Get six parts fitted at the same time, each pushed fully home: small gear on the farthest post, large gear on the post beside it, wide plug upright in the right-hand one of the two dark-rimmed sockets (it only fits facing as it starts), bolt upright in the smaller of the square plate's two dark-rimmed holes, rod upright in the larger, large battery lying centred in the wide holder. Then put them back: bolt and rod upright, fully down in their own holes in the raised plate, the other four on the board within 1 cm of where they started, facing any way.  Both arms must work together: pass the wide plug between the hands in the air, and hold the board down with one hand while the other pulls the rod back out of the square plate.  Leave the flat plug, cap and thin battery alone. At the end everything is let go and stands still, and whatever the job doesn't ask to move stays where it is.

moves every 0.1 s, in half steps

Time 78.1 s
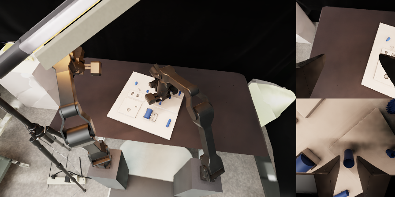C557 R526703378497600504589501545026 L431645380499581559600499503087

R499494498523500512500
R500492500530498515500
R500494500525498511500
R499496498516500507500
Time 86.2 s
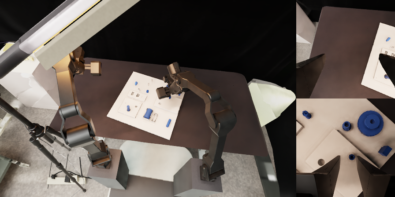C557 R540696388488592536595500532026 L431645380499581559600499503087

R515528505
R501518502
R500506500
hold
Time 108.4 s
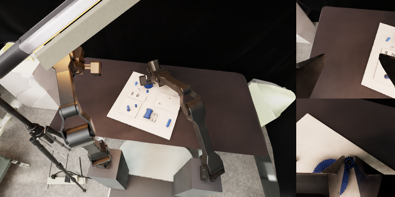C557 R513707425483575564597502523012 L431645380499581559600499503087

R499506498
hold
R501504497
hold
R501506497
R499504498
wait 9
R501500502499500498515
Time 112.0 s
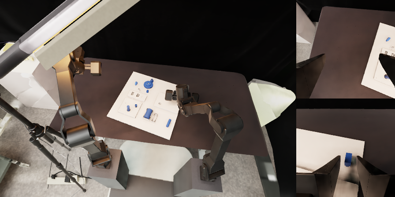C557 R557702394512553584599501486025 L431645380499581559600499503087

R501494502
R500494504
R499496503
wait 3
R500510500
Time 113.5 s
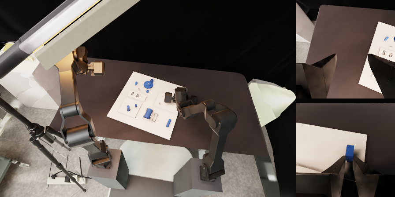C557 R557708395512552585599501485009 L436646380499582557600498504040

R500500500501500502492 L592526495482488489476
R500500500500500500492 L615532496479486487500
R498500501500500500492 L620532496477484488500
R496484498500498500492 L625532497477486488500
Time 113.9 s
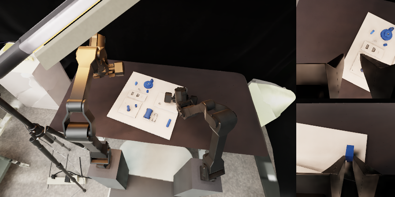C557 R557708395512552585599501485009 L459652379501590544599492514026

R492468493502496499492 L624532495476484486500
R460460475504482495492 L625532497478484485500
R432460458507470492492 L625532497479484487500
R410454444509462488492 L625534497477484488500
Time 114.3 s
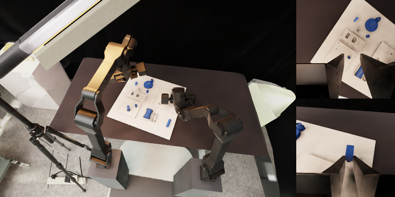C557 R548700389502549587600498499009 L484658379504595530596487527026

R401450440511458487492 L625534497476486486500
R401450437511458487492 L624538498479486487500
R405454439509458488492 L620544500480488489500
R424466452508466491492 L596550502487492494500
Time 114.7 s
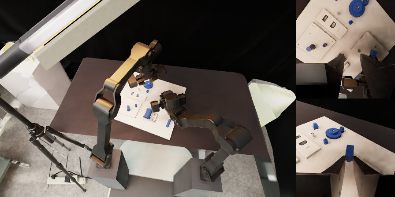C557 R528690378479543588595489528009 L508666379509598517592485537026

R442476464507474492492 L575552505494494497500
R469500479502486496492 L545540506
R483516491502494499492 L527528503
R496516498 L510512501
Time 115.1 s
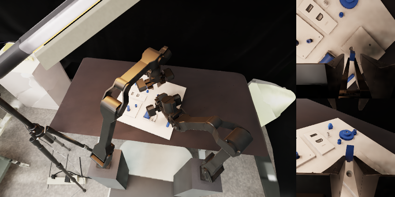C557 R522690375472542586592486536009 L517674379509598516591485539026

R499506498 L502506503
L498500501
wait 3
L503514501
L505528501
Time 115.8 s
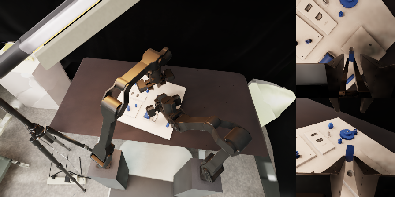C557 R522690374472542586592486536009 L517675379509598516591485539026

L508548502
L510560501501500497500
L513554495
L514542488
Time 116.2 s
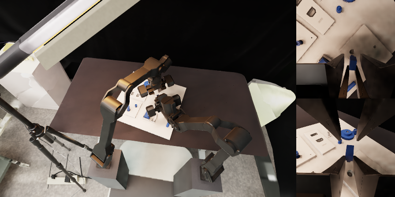C557 R522690374472542586592486536009 L519686379510598516591485539026

L513528490
L508520493
L503510498500500500475
L500506500500500500475
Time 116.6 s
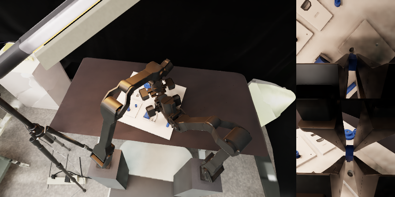C557 R522690374472542586592486536009 L520689377510598516591484538010

L500500500500500500490
L500500500500500500492
L500500500500500500492
L500500500500500500492
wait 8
R501500502500500500516
R501500502500500500516
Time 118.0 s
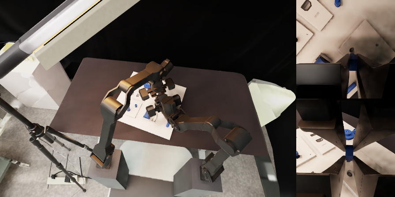C557 R522690374472542587592486536009 L520689377510598516591484539009

R500500500500500500515
hold
R506502487
R511506475
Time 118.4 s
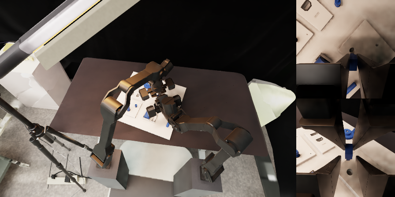C557 R523691373472542586592486536024 L520689377510598516591484539009

R524512445495498499500
R535512424493496500500
R541504423476488498506 L491502505498506501492
R543494434461480497505 L483506510498512504492
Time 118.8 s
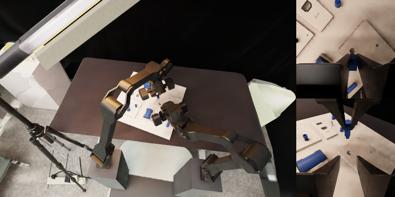C557 R530691360469551580590489542028 L519690378510598516592485537009

R534486451457478497500 L459516526498530508492
R527484463461480497500 L441524534495544512492
R518484478476486498500 L427530542492556514492
R512492484483490498500 L424530544492558514492
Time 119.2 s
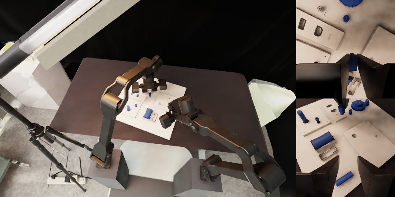C557 R535688353461568561584500554029 L507694385507599508599493507009

R503498494493496500500 L425532543493558516492
L426528545495558515492
L440528537495546512492
L453526527495536507492
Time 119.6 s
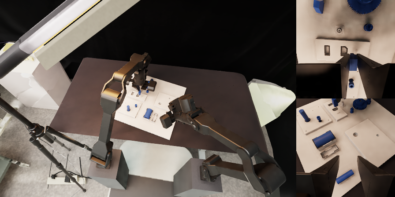C557 R535688353460570560584502555029 L494700392501600502596499471009

L474528515499518505492
L490526506499508503492
L500516500
L500506500
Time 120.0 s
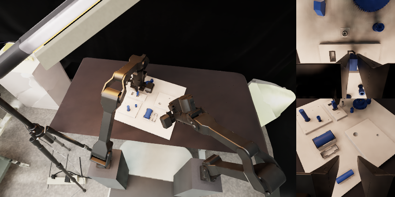C557 R535688353460570560584502555029 L491704394500600501594500466009

hold
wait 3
L499504498
L497508499
L497508499
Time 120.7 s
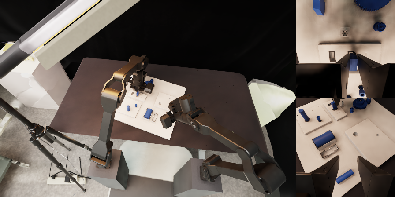C557 R535688353460570560584502554029 L491705393500600501594500466009

L500506500
L497508499
L500510500
L500510500
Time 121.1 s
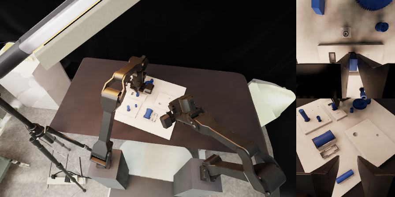C557 R535688353460570560584502554029 L491706393500600501594500466009

L502506499
L500506500
L500508500
L500510500
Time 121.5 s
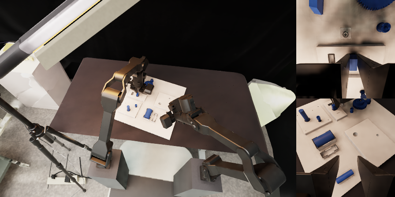C557 R535688353460570560584502554029 L491708394500600501594500466009

L499510498
L500506500
L497506499
L499506498
L499504498
L499506498
L502506499
L499506498
hold
L499506498
L499506498
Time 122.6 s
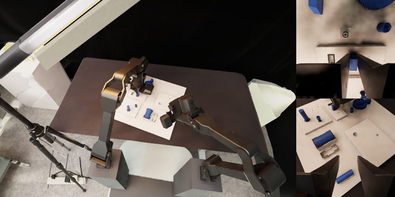C557 R535688353460570560584502554029 L491708394500600501594500466009

R498506492495498496478 L499506498498498501515
R495514487491496492478 L499504498498498501515
R484530472478492482492 L499506498498498501514
R476546458470488476506
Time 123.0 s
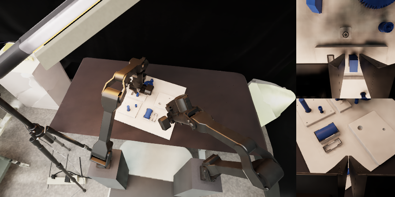C557 R533692349464578551582500558001 L491709393500600500594500466022

R474558448461486469505 L502486499
R473560446459486466505 L501470497
R475554449464486470505 L491448480503500498500
R479544459470488476505 L483434463510498497500
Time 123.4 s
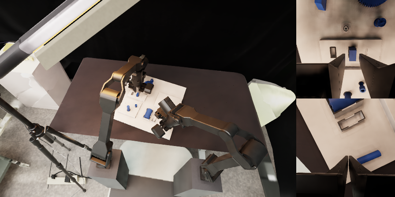C557 R528702339479594525575499566001 L490702391500600502594500466022

R489542476480494486505 L470446432516498495507
R493542488492498493505 L459464408521496492507
R498532497496500498505 L455476401521496492500
R499522498499500498505 L457478409521496492500
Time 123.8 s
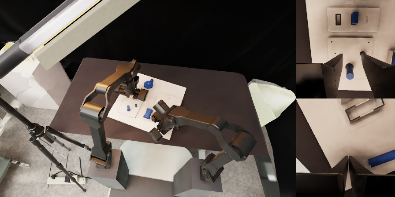C557 R526709337483597519574500567001 L482694374505599516595501468030

R500516500500500500505 L467490431517496493500
R500516500500500500505 L477502448513498495500
R502514499500500500505 L488514472505498497500
R503510498500500500505 L496520489
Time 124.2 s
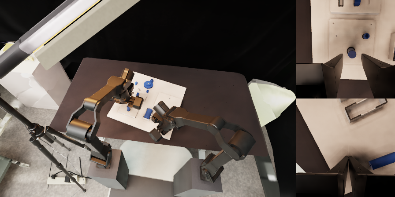C557 R526711337482596519574500567001 L478695365507597523595500470029

R503510498499500498505 L499514498
R501508497499500498505 L500506500
R501508497497500499505
R503508498497500499505
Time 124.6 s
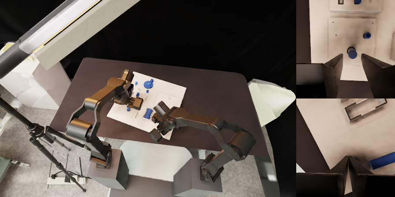C557 R526711337482596520574500567001 L478696365507597523595500470029

R501506497497500499505
R502506499499500498505
R501506497499500498505
R502508496499500498505
R502508499499500498505
R503508498499500498505
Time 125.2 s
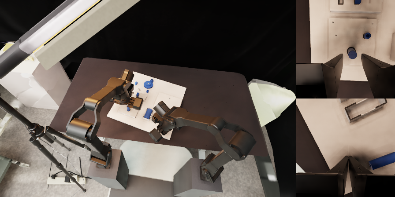C557 R526711337482596520574500567001 L478696365507597523595500470029

R501506497497500499505
R501508497497500499505 L500510500
R501506497499500498505 L500520500502500499500
R503508498499500498505 L500530500
R501508497497500499505 L502534499
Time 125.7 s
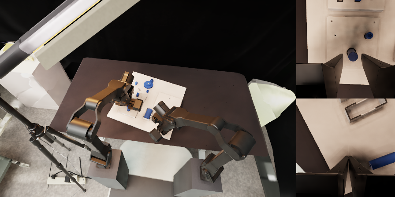C557 R526711337482596520574500567001 L478700365508597524595500470029

R502508496497500499505 L500526500
R502506499499500498505 L500520500
R503508498499500498505 L500508500501500502471
R502508496499500498505 L500504500500500500471
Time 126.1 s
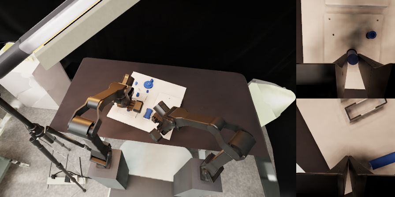C557 R526711337482596520574500567001 L478703365508597524595500470014

R502508496497500499505 L500500500500500500486
R501508497497500499505 L501500497500500500489
R501508497499500498505 L501500497500500500489
R502508499499500498505 L502500499500500500489
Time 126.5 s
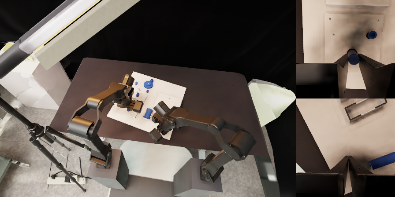C557 R526711337482596520574500567001 L478703365507597524596500470013

R503508498499500498505 L500488500
R502506496499500498505 L499476498
R502508496497500499505 L498466501
R502508496497500499505 L500470500
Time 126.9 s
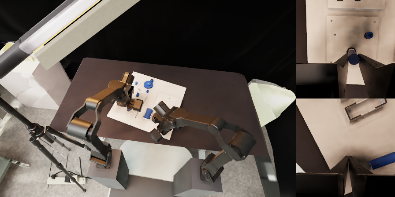C557 R526711337482596520574500567001 L478699365507597524596500470013

R502508496496500498505 L500482500
R503508498499500498505 L498494501
R503508498499500498505
R502508496499500498505
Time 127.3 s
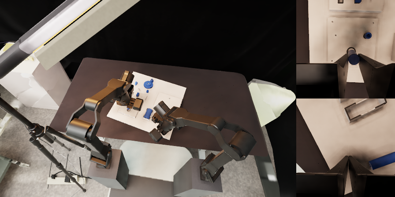C557 R526711337482596520574500567001 L478697365507597524596500470013

R502508496498500497505
R501508497497500499505
R503508498497500499505
R502508496497500499505
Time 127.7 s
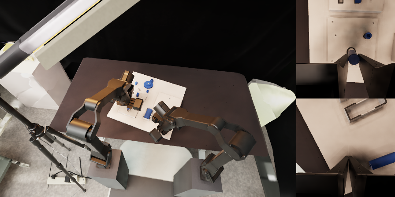C557 R526711337482596520574500567001 L478697365507597524596500470013

R503508498499500498505
R502508496499500498505
R502490496499500498505 L504488500
R502472499499500498505 L507474500500502500490
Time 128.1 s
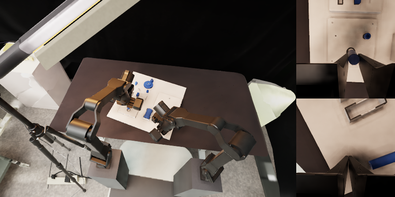C557 R526710336482597519574500567001 L478696365508597524595500470013

R510436490502500503505 L531474510497508502490
R520408479507500508505 L556486514493514504490
R535416464510500510540 L588496521490520506490
R545436453513500511540 L605502525489524509490
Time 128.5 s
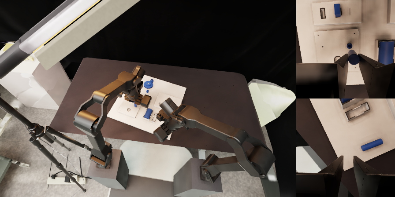C557 R530696333478595523574500567016 L488693368507598519593501462013

R535462461509500508530 L615502528488526507490
R523478475506500506509 L620502528488528507490
R509492488 L613502527488526507490
R502498496 L607504526488524507490
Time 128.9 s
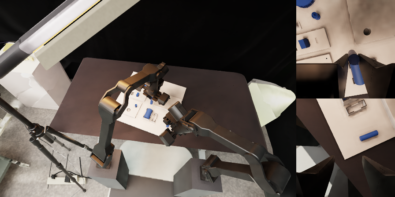C557 R535690327474592528574500567045 L511694373504599510584502446013

L582508522491518505490
L565514516494516506490
L535520508497508502490
L514522504
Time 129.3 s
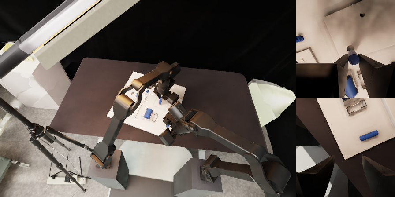C557 R535690327474592528574500567045 L525697377502600504577501437013

L501516502
L501506502
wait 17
L500504500
L500506500
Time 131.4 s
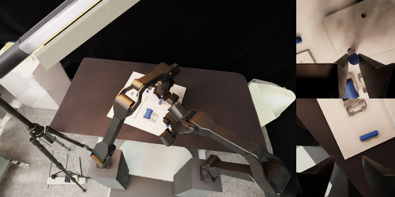C557 R535690327474592528574500567045 L525699377502600504577501437013

L500506500
L500506500
L500506500
L501506502
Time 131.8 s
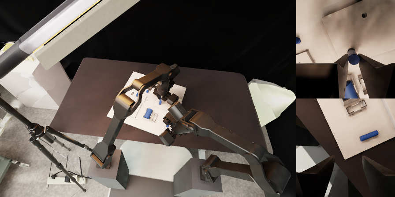C557 R535690327474592528574500567045 L525700377502600504577501437013

L502502503
L505500504
L505500504
L500502500507500496490
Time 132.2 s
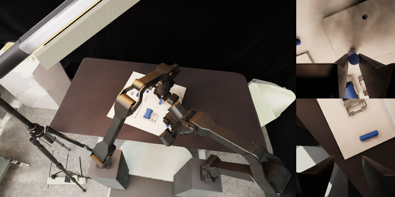C557 R535690327474592528574500567045 L525700378502600505577501437013

L498502497515500489490
L496502498515500489490
L496502498514500488490
L497504495515500487490
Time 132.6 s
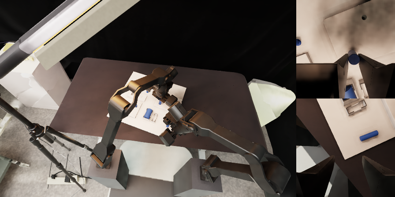C557 R535690327474592528574500567045 L525701377510598515578501437013

L496504493515500487490
L498506497509500492490
L500508500
L500510500
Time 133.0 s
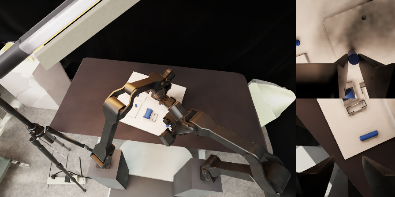C557 R535690327474592528574500567045 L524702376515597520578501437013

L500506500
L500506500
L500508500
L500506500
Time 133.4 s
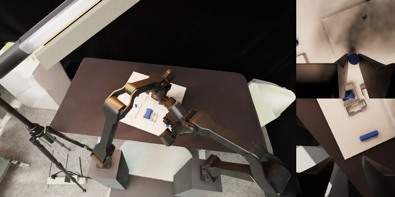C557 R535690327474592528574500567045 L524703376515597520578501437013

L499504498
hold
L499504498
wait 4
L500502500500500500516
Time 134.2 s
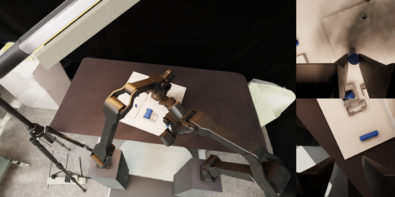C557 R535690327474592528574500567045 L524703376515597520578501437013

L499502498498500501516
L500500500500500500515
hold
L500484500
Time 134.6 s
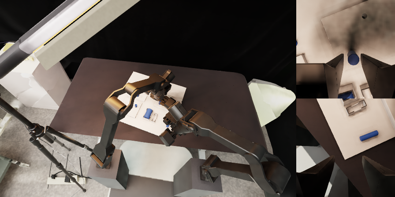C557 R535690327474592528574500567045 L524704376515597520578501437027

L500466500
L488430500
L478406499503496501500
L441408502506486499540
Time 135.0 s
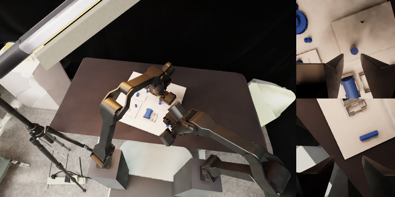C557 R535690327474592528574500567045 L521690376515597521579501439034

L411424503511480496540
L387438505513476495538
L381444502511476496517
R499488503498504501500 L381444502514476496505
